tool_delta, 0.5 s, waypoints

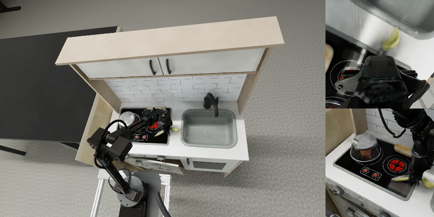R -128 744 289, 0 100 -1, 37 -1 -93, 10. Camera 766, -17 87 47, 98 19 0

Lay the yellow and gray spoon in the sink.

R501503479500501497490
